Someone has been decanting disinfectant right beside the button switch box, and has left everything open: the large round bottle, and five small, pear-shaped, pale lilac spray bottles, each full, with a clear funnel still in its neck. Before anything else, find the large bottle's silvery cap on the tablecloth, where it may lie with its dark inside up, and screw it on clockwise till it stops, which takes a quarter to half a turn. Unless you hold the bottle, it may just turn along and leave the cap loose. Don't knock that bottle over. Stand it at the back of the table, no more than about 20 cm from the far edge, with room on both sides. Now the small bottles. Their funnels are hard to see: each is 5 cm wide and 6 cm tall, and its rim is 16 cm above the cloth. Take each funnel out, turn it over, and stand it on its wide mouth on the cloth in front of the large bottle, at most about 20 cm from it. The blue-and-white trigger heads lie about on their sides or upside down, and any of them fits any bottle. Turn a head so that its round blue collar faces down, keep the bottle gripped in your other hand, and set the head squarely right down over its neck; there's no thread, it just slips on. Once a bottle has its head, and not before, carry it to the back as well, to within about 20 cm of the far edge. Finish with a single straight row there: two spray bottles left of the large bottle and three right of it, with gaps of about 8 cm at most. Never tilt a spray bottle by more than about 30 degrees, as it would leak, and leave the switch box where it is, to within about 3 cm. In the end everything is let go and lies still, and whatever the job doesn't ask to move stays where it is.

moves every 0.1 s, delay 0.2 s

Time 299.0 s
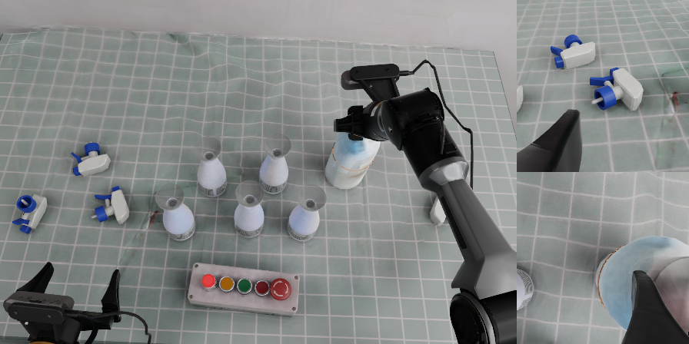C564 R550666351497586550600499507052 L434680290507533594600500492100

hold
R500498501
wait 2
R500498500
hold
R500494498
R501490495
R502484489500500500540
R502480484500500500540
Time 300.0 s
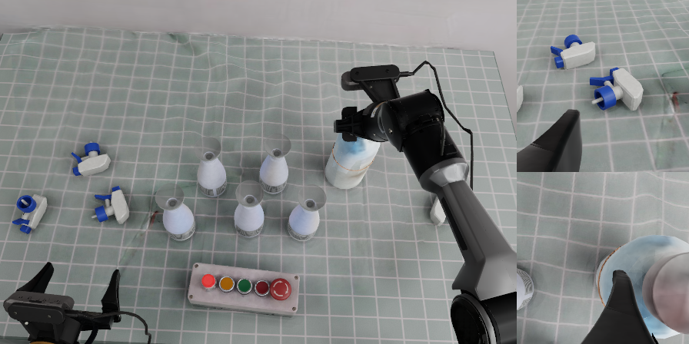C564 R550664351497586551600499507059 L434680290507533594600500492100

R502490483506499499526
R501502483513497499507
R502515486518496498500
R503520491520494498500
R503520493521493499500
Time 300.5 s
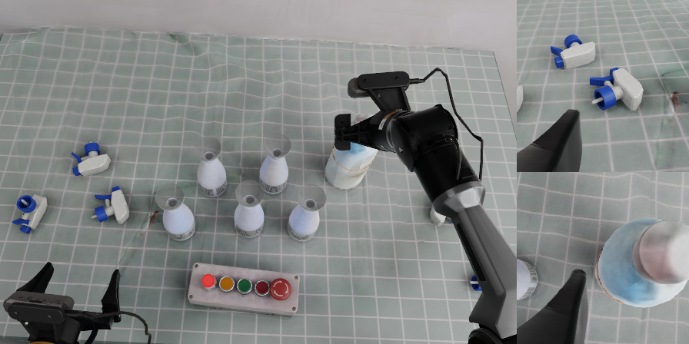C564 R551661344497580560600498508099 L434680290507533594600500492100

R503519494521492500500
R503518494520491501500
R504519495519490502500
R505519496516487503500
R504519496514485504500
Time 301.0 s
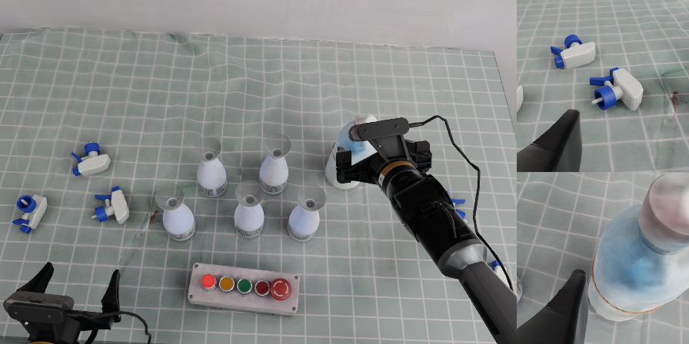C564 R552669341491561579598494516099 L434680290507533594600500492100

R503519496511483505500
R503519496508481505500
R503522497506480505500
R503524497504479505500
R503524497503479505500
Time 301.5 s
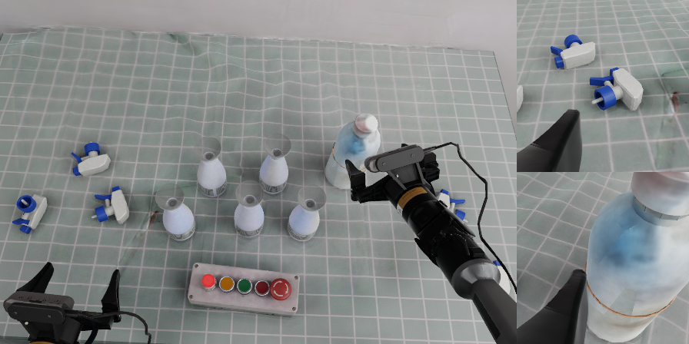C564 R556676341470545584593495535099 L434680290507533594600500492100

R502522497503481505500
R501520497503483504500
R501515498503486503500
R502512500503489502500
R502510500503490502500
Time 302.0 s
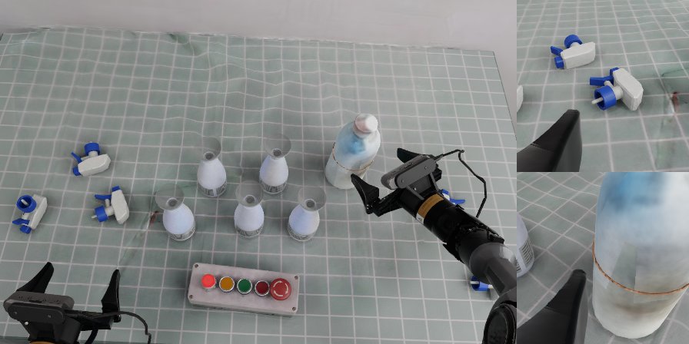C564 R558683341449538577583500555099 L434680290507533594600500492100

R502510500502491502500
R502510499502491502500
R501509499502492501500
R500507498501495501500
R499505498501497500500
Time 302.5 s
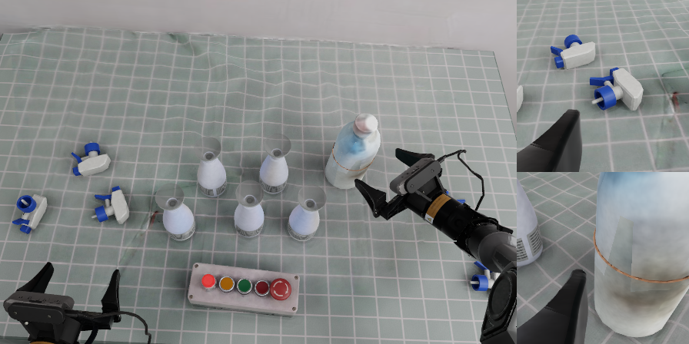C564 R559686341439534572576500565099 L434680290507533594600500492100

R499504498
R500503499
R500503499
R500504499
R499503499
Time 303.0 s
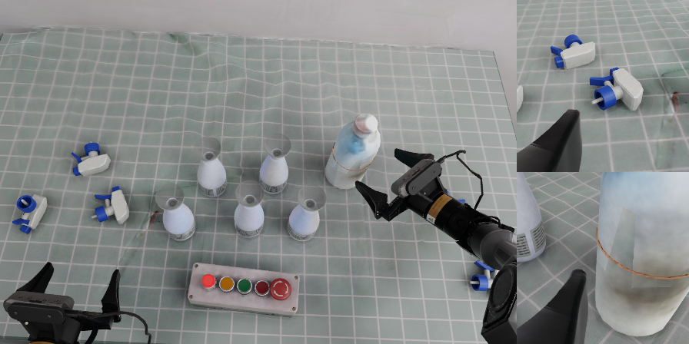C564 R559687341439534571576500565099 L434680290507533594600500492100

R499502499
hold
hold
R492505507
R484509514499499501500
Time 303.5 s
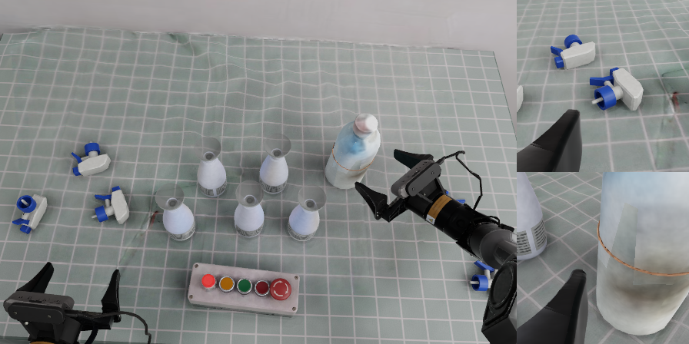C564 R559687341438534571575499566099 L434680290507533594600500492100

R480510520
R483509521
R487508519
R493505513
R494504511
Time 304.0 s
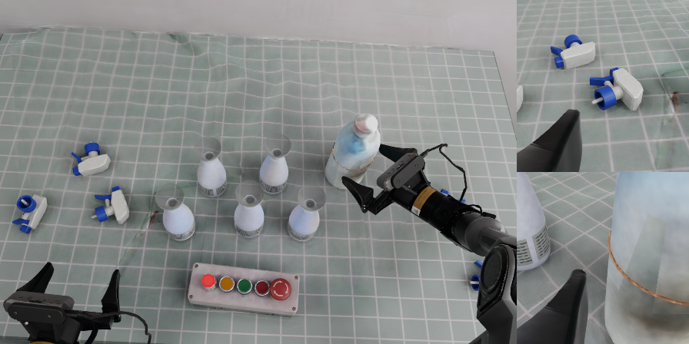C564 R553691347436533569573501568099 L434680290507533594600500492100

R494503511
R494504511
R495504510
R496504509
R495503509
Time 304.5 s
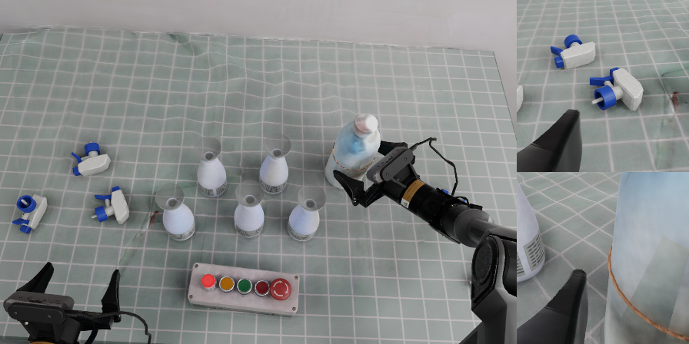C564 R550693350436533569574501568099 L434680290507533594600500492100

R495503509
R497502507
R499501505
R500500504
R501500503
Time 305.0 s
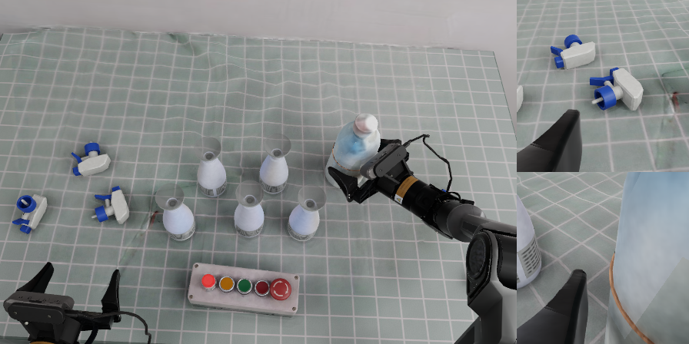C564 R548694352436533569574501568099 L434680290507533594600500492100

R501500503
R501500503
R500500502500501500466
R500500501500500500466
R500500500500500500479
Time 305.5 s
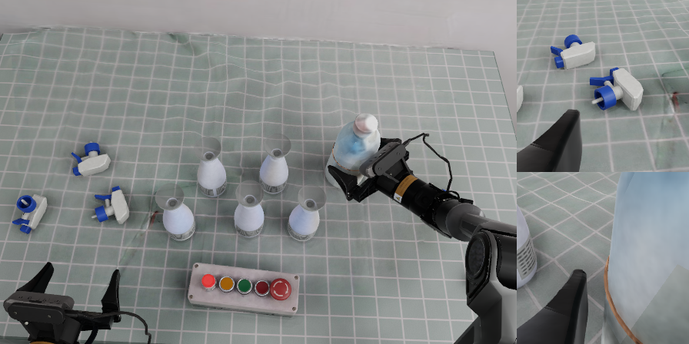C564 R548694353437534570575501567086 L434680290507533594600500492100

R500500500500500500487
R500500500500500500489
R500500500500500500489
R500500500500500500489
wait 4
R500494500 L502498503496500497462
R499488500501499501490 L503496505493500495462
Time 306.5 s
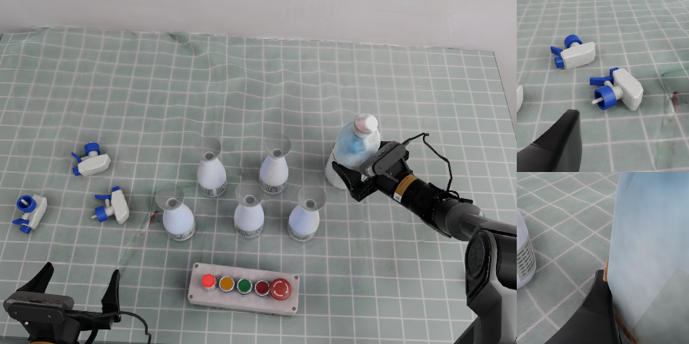C564 R548694353437534570575501567076 L434680290507533594600500492100

R501482492502499499490 L506492509487500491476
R502476484503498497490 L509488512484500487495
R501473472505497496490 L512488514482499485500
R501469466506496496490 L513489515481499484500
R501468463508496497490 L514491515481499484500
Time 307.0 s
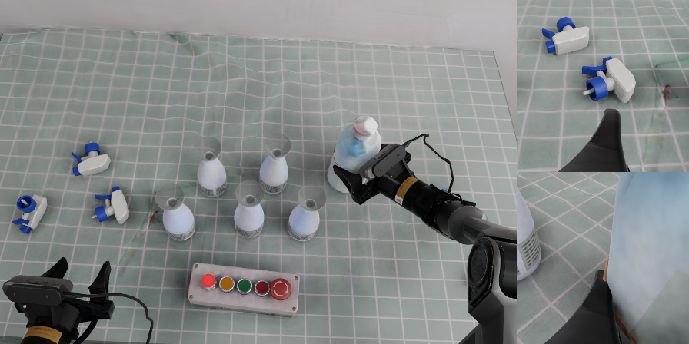C564 R549693348439540569574498567076 L436677293510548587599490493063

R501468462508495497490 L516491514480499484500
R500471461508495498490 L519491514480499485500
R500473460508494498490 L522491513480499485500
R498476460508494498490 L527490511481498485500
R496477459508494498490 L531490509482498486500
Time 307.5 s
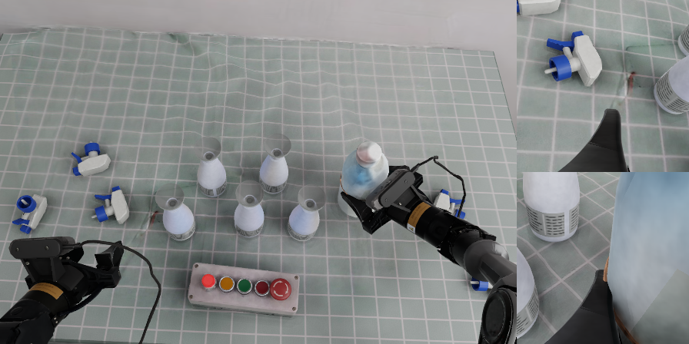C564 R551688331441544567571489570076 L444672299522568570595468501063

R493479459508493498490 L535491507483497487500
R491480459507493498490 L538492506483496488500
R487484460506492498490 L541493505483494489500
R484487462506492499490 L543493504483494491500
R485488473505494501490 L531495502488495494500
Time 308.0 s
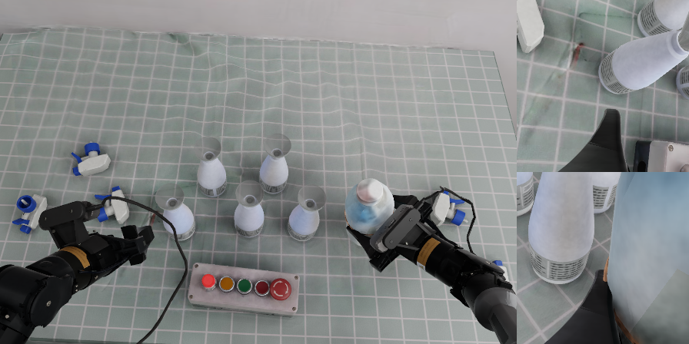C564 R550685314441548565565480574076 L460668301532578553588454514063

R483490477505494500490 L531495501489495495500
R480491478505494499490 L535496500488494495500
R480492480504494499490 L535494500489494495500
R480496483503494499490 L537495500489494495500
R480498487503494498490 L539496499488494496500
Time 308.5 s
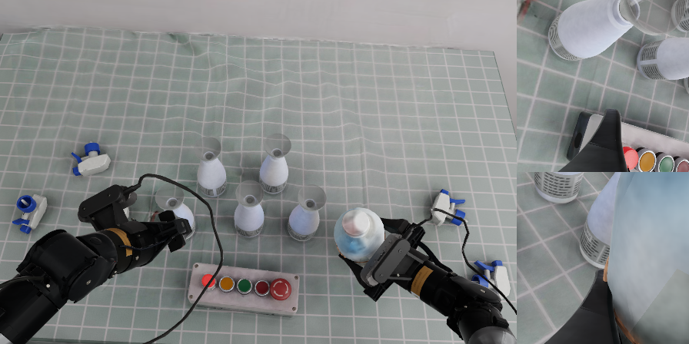C564 R545686305439549562559475577076 L472666301534583543583451527063

R480499489503495498490 L539495498489494496500
R482499496504495499490 L540495498489493496500
R483499502504496499490 L541495497489493497500
R484499505504496499490 L540495497489493497500
R488500506503498500490 L541495496489493497500
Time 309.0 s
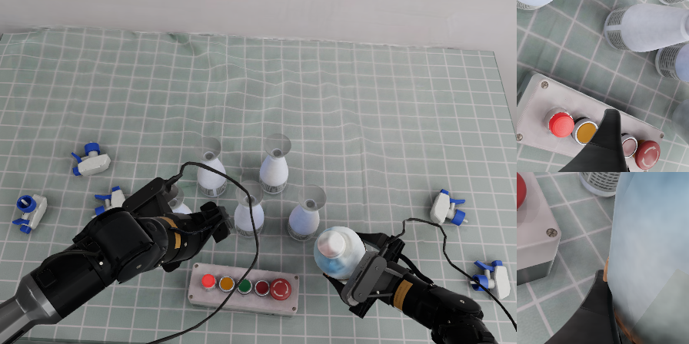C564 R537690301438554557550471582076 L490664300536587533577452542063

R492500505503499502490 L542496495489492497500
R495499504504499504490 L542496495489493497500
R496497503503499504490 L542496494489492497500
R496497500502499503490 L540496494490493497500
R497497499 L537497493490493497500
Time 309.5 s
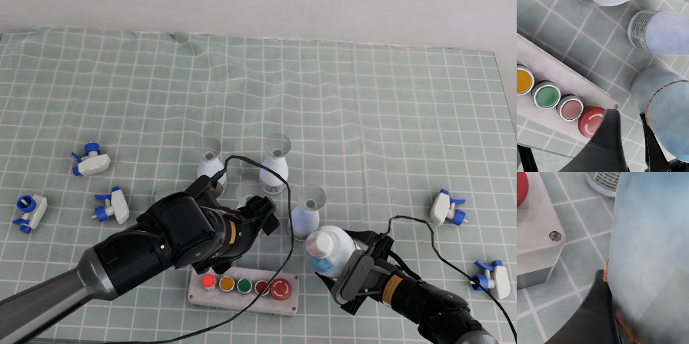C564 R536692302438554557548468582076 L505662299537589526571455554063

R497497499 L528498494492495498500
R497497499 L523499494493496499500
R498497499 L520500494494497499500
R498498499 L519500494495497499500
R497498499 L516500495495497500500
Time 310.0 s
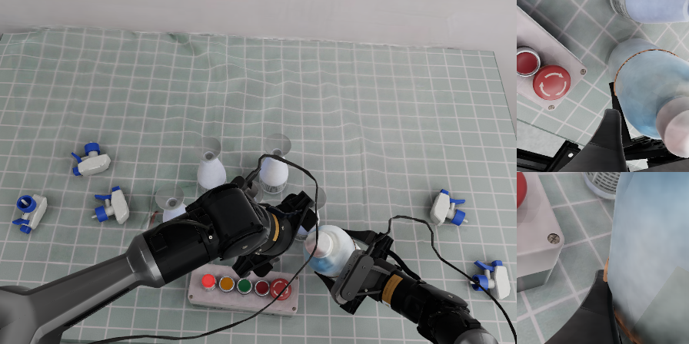C564 R536692302438553558549468581076 L518660297538590520565458564063

R497498499 L513500495496498500500
R498498499 L509501495496499500500
R498498499 L509501495496499500500
R498498500 L510500495496499500500
R499498500 L511500495497499500500
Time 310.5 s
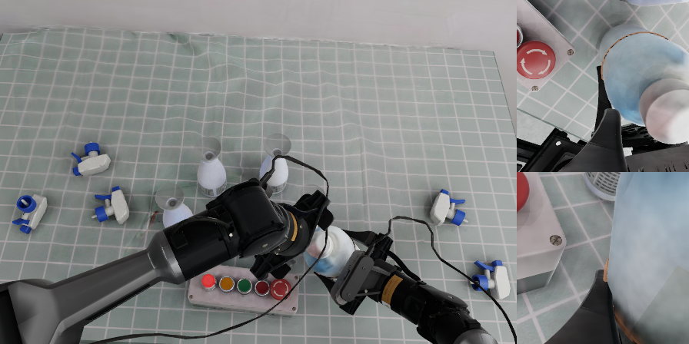C564 R535692302437553558549469581076 L521660297539590519562460567063

R499498500 L509501495497499500500
L506502496
L504502496
L503501496
L502501496
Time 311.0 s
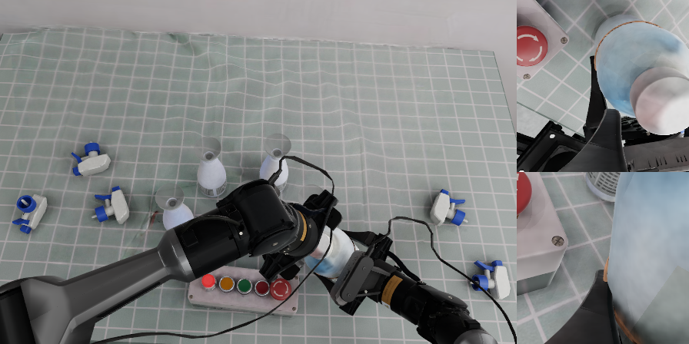C564 R535692302437553558549469582076 L524660296539590518561460569063

L502501496
L502502496
L502501497
L501501498
hold
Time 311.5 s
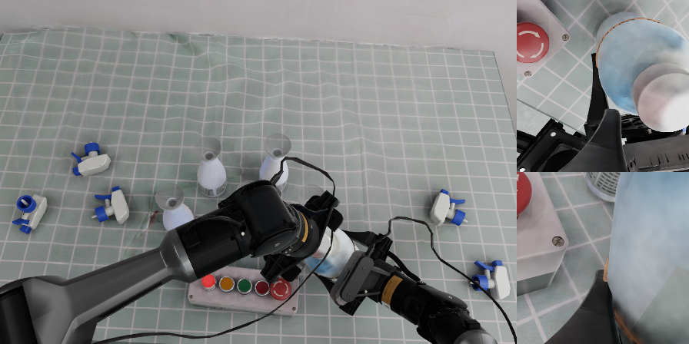C564 R535692302437553558549469582076 L524660296538591517561461569063

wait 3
L502506502
L503510503499499501500
L504512504
L504512504
L503511504499498500500
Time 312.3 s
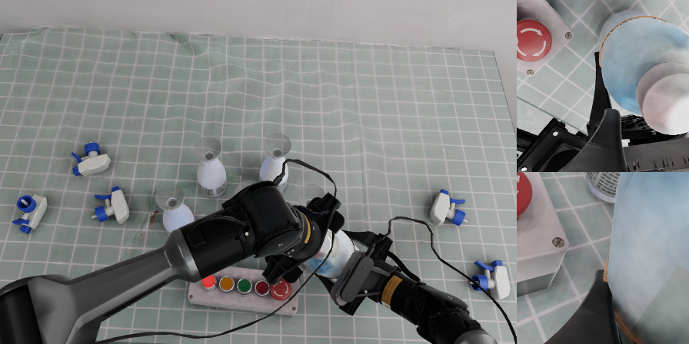C564 R535692302437552558549469582076 L525662295537592515562463570063

L503510504
L502511504
L502511504499499501500
L501508504
L500505504
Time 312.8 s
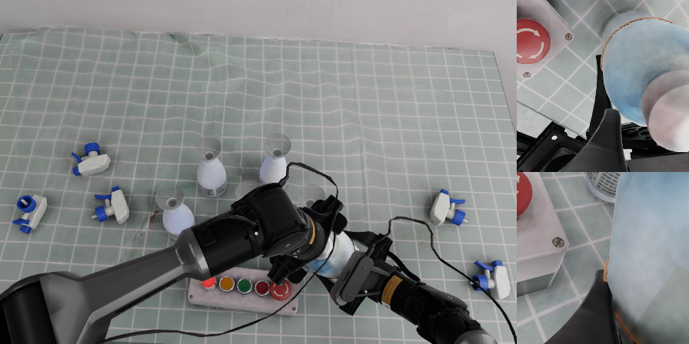C564 R535692302437552558549469582076 L526665296536592515561465571063

L499502504501499500473
L498501504501499499473
L498501504501499499485
L498501503
L498501502
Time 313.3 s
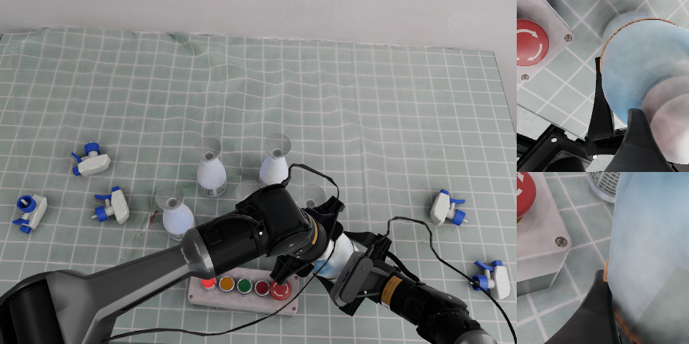C564 R535692302437553557548468582076 L527666296536592514561465571040

L498501501
L499501501500499500506
hold
hold
hold
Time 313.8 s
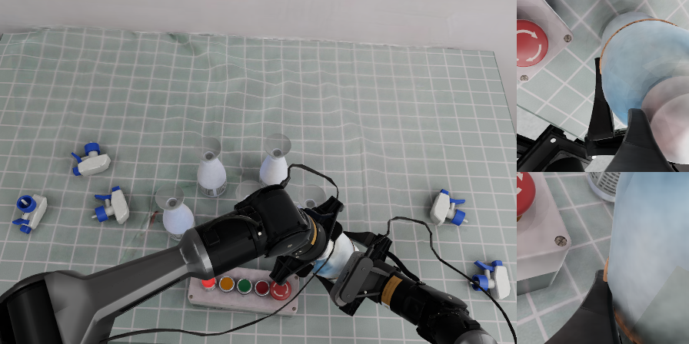C564 R535692302437553557548468582076 L527666296537592515561464571040

L500503501
L502506501
L503508502
L502508501505513503500
L502508501510526506500
L502508501515536508500
L501507501516539509500
L501506501516540509500
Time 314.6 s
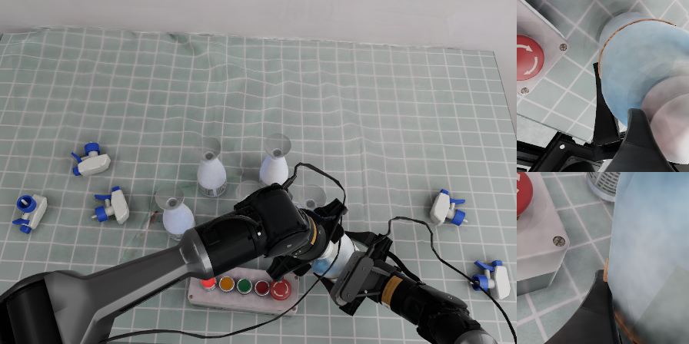C564 R535692302437553557549469582076 L527667297537592515574461554040

L501505500516540509500
L500504500516540509500
L500503501517540508500
L500503501517540508500
L501503501517540508500
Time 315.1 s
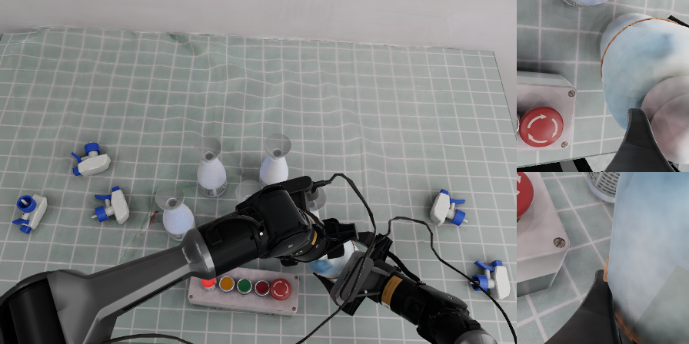C564 R535692302437552557549469582076 L528668296537592515593463498040

L501502500517540508500
L501502500517541508500
L501502500517541508500
L501502500517541508500
L502502500517540508500
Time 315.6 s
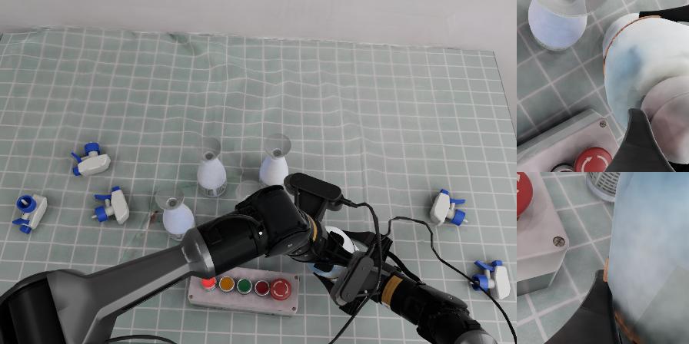C564 R535692302437553558549469582076 L527668296537592515575480437040

L502502500517540508500
L502502500517541508500
L501502500517542509500
L500500500500500500500
L500500500500500500500
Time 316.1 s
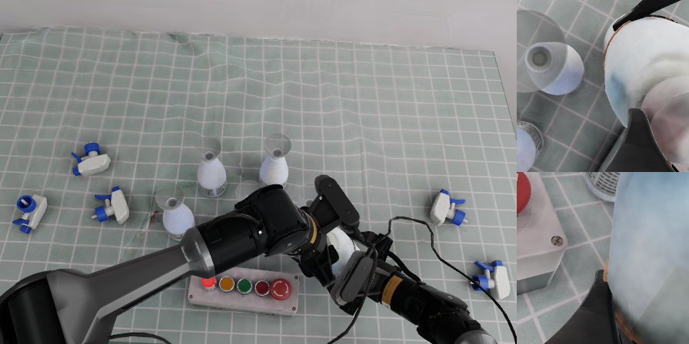C564 R535692302438552558550469581076 L527668297538591515538499407040

L500500500498496499500
hold
hold
L501500498498495500490
L501500497495489500490
L500497498495489500490
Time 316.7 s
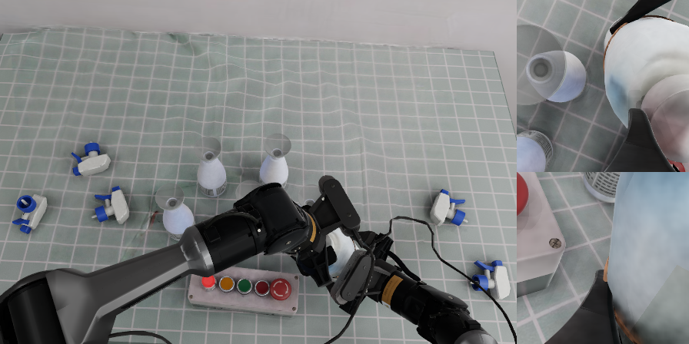C564 R535692302438552558550469581076 L527668297538591515541498409039

L499495497496492500490
L499494498498496500490
R502502501 L499493498
R502502501 L499493498
R502502501 L499494499
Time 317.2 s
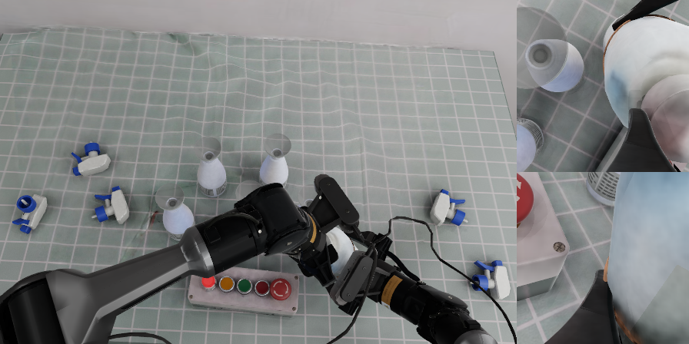C564 R535691302436552557549469582076 L527668296537592515548495412039

R502502501 L499494499
R502502501 L499494499
R502502500 L500494499
R501502500 L500494499
R501502500 L500495499
R502503500 L500496499
R502503499 L501496499
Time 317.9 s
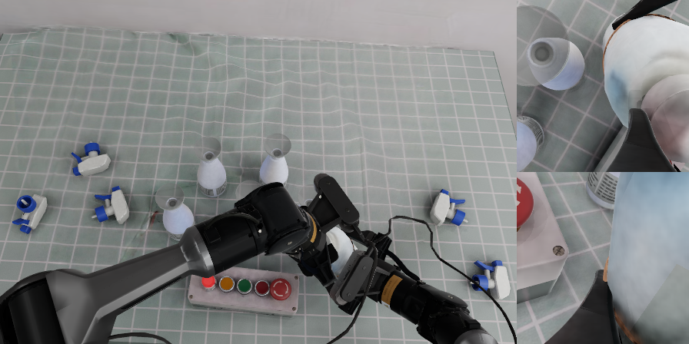C564 R534691302436551557549469582076 L526667296536592515549495413039

R502503499 L501496500
R502503500 L501497500
R502503500 L501497500
R502503500 L500497500
R502503500 L500498499
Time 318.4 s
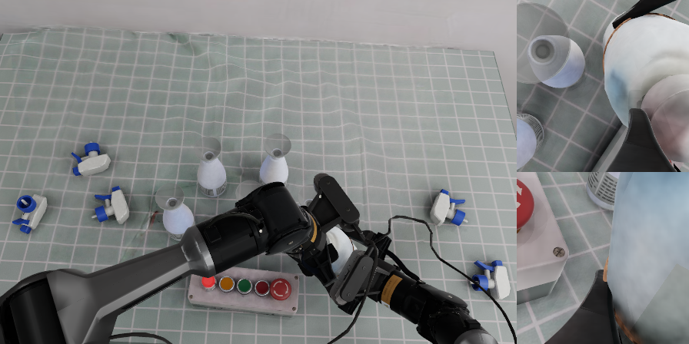C564 R534691302436551557548469582076 L526667296536592515550495413039

R502503500 L500498500
R502503500
R502502500 L500498500
R502502500
R502502500
R502502500
R502502500
R502502500
R502502500
R502502500
R501502500
R501502500 L501502500
L503505501
L504507501
L504509502
L505512502
L506513502
L505511502502506501490
R498499499 L505510501504511502490
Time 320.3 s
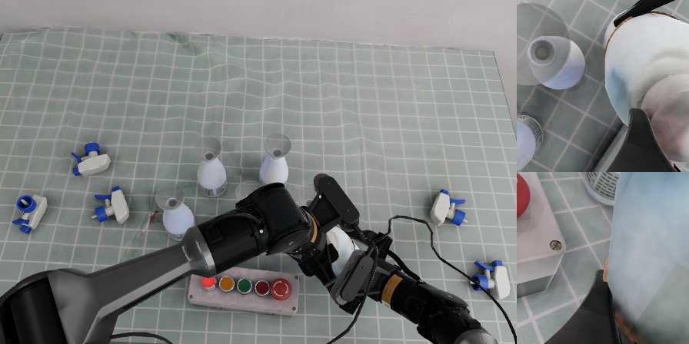C564 R535691302437552558548468581076 L527668296536592515550495413039

R498498499 L505510501506515503490
R498498498 L504509501508518504490
R498498499 L504509501508519504490
R498498499 L504509501508520504490
R498498499 L504509501509520505490
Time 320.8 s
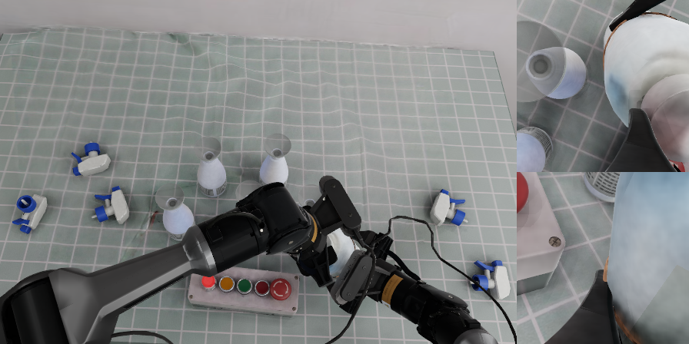C564 R535692302438552558549468581076 L527668296537592515537500407039

R498498499 L504509500510523506490
R497498499 L500500500500500500490
R497498499 L500500500500500500490
R498498499
R499498499
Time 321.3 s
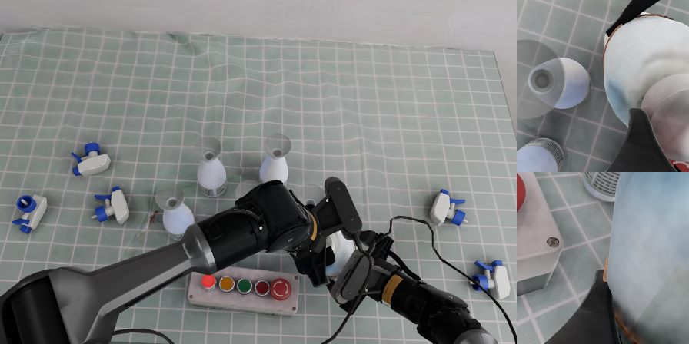C564 R535692302438552558550469581076 L527668297537592514532502405039

R499498499
R498499499 L502504501
R499498500 L503507501
R499498500 L504509501501500501490
L504510501
L504510501503503502490
L504510500504507502490
L504510500505509503490
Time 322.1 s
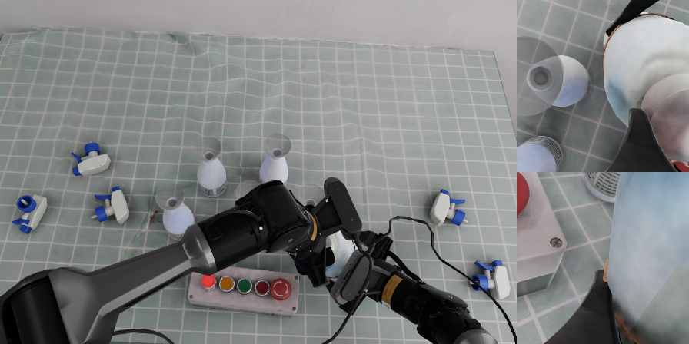C564 R535692302437553558549469581076 L527668297537592514532502405039

L504510500505512503490
L503510500506515504490
L503510500508517505490
L500500500500500500490
L500500500500500500490
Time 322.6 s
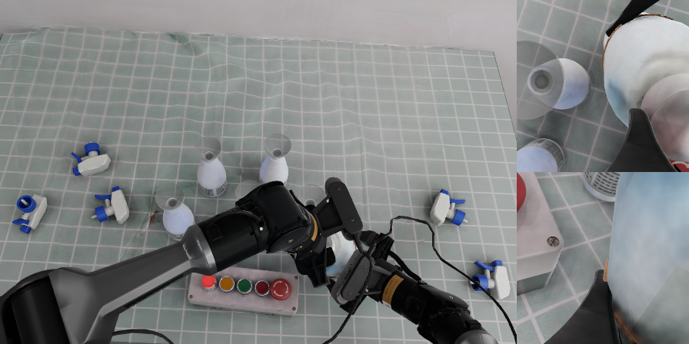C564 R536692302438552558550469581076 L527668297538591514530502405039

hold
L501502501
L501502501
L501502501
L501502501501501500522
L501502501501501500522
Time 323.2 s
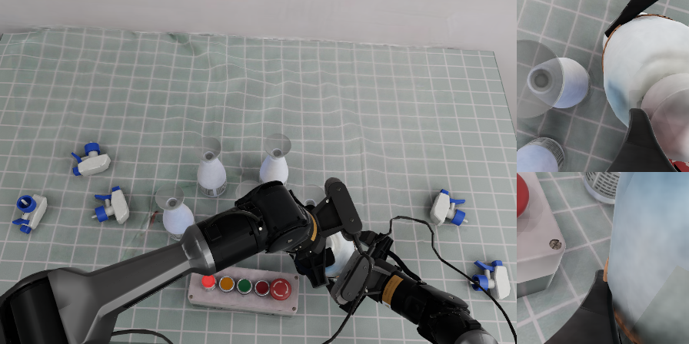C564 R535692302437552558549469581076 L527668296538592514530502405042

L501502501501501500515
R501499502 L501505500
R501499502499502502490 L501505500
R501499502 L500505499
R501499502 L500505499
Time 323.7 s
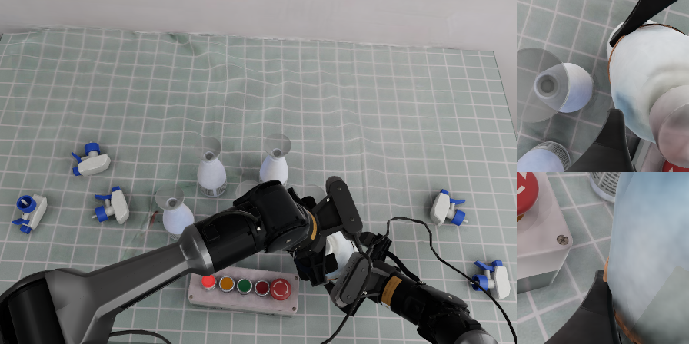C564 R535692301437553557547467582076 L527667297539591516529504404059

L500505499
L500505499
L499502498
L498499498
L496495497
L494491497
R500495500 L493487496
